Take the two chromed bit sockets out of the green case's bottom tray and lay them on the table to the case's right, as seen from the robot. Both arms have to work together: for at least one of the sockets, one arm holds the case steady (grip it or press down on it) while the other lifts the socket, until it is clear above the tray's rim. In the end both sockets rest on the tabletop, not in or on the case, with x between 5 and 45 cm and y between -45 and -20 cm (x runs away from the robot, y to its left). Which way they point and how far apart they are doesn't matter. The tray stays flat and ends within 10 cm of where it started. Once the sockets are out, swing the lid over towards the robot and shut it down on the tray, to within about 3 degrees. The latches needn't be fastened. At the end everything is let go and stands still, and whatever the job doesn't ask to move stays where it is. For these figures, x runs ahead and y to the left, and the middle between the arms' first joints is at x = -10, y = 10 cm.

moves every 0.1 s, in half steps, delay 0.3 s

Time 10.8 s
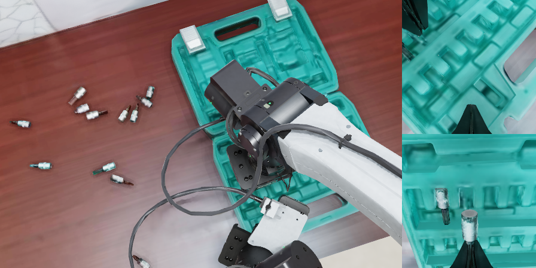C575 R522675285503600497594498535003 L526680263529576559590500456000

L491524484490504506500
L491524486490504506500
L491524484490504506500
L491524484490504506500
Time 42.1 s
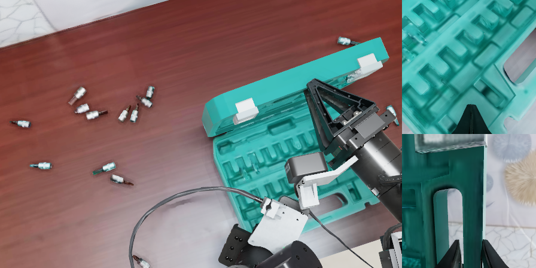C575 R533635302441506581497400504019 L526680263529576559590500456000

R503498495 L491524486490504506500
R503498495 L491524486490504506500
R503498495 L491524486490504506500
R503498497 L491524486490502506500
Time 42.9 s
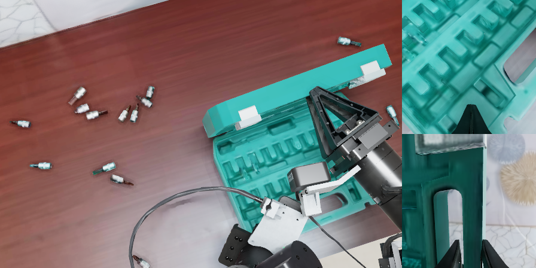C575 R533635301441502580498400502019 L526680263529576559590500456000

L491524486490504506500
L491524486490502506500
L491524486490502506500
L491524486490504506500
L491524486490504506500
L491524486490504506500
R502494500500500500508 L491524486490504506500
R502492498500500500508 L491524486490502506500
R500488498500500500512 L491524486490502506500
R500484498500500500508 L491524486490504506500
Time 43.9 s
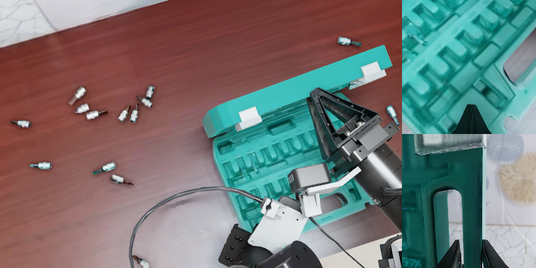C575 R533635300441502580499400502021 L526680263529576559590500456000

R500482498498500498510 L491524486490504506500
R502480498497500497507 L491524486490502506500
R502476498495500497509 L491524486490502506500
R502472498495500495506 L491524486490504506500
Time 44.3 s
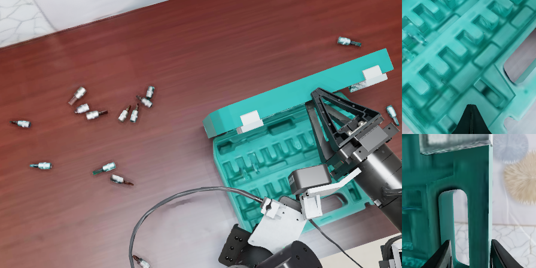C575 R533637300441505580498400505036 L526680263529576559590500456000

R500476498491500494508 L491524486490504506500
R502480498490500492506 L491524486490502506500
R502472500492500492508 L491524486490502506500
R502470500491500494505 L491524486490502506500
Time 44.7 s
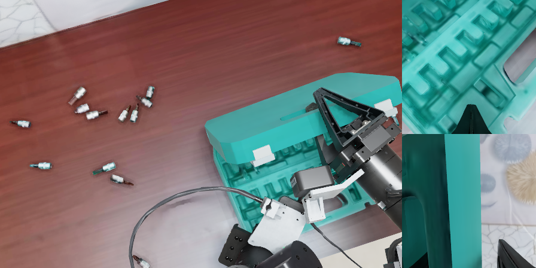C575 R534637299440510580497401511047 L526680263529576559590500456000

R500472498492500498500 L489524485490502506500
R498474498 L486524487490502506500
R495476497 L484524488492502508500
R493476496 L484524490492500508500
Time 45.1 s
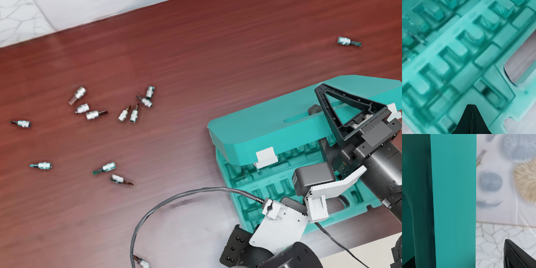C575 R535635299443517580493401515055 L527680262530575558589499455000

R493476494 L484524490492500508500
R493476496 L484524490492500508500
R493478496 L484524490492500508500
R491478496503494503500 L481524492492500508500
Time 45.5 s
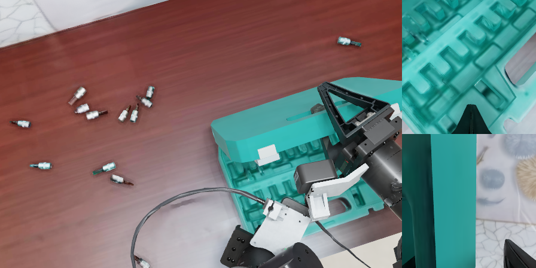C575 R535635299443518580492402517055 L527680262530575558589499455000

R489478495505494503500 L481524492492500508500
R489480495505494503500 L481524492492500508500
R489482495505494503500 L482524490492500508500
R489484495505494503500 L482524490492500508500
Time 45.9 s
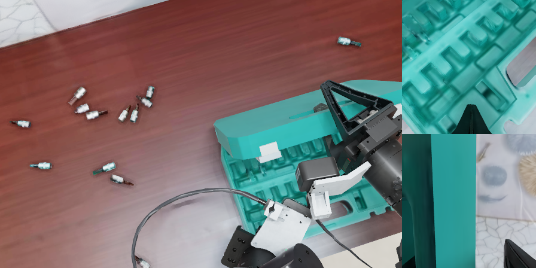C575 R536635300445520581492402519055 L527680262531575558589499454000

R489486495505494503500 L482524490492500508500
R491486496505494503500 L482524490492500508500
R493486496503494503500 L482524490492500508500
R493488496503496503500 L482524490492500508500
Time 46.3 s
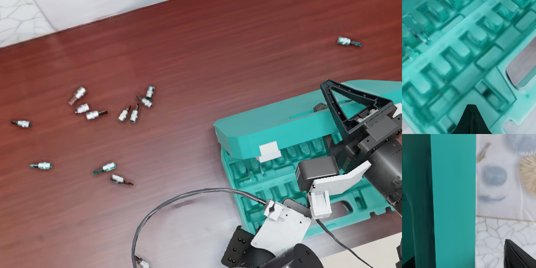C575 R536635300444520581492402519055 L527680262531575558589499455000

R493488496503496503500 L481524492492500508500
R497490497 L481524492492500508500
R498492498 L480524489492500508500
R498494500 L482526488490500508500
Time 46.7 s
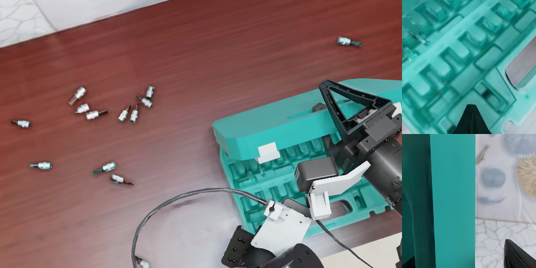C575 R535634299443519580492402518055 L527680262531575558589499455000

R500496500 L482526490490500508500
L480526489490500508500
L482526488490500508500
L482526488490500508500
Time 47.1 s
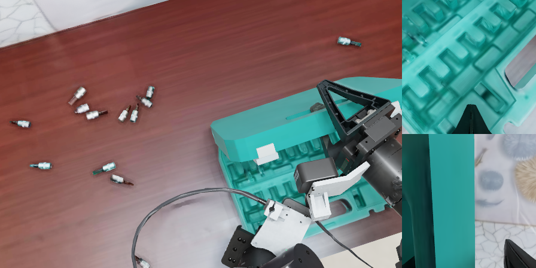C575 R534634299442518580493402517055 L527680262531575559589499455000

R501498504506500501500 L482526488490500508500
R498498510510500502500 L482526488490500508500
R497498514514500503500 L482526488490500508500
R500504518516504501500 L480526488490500510500
R506504520517508498500 L491502494490500508500
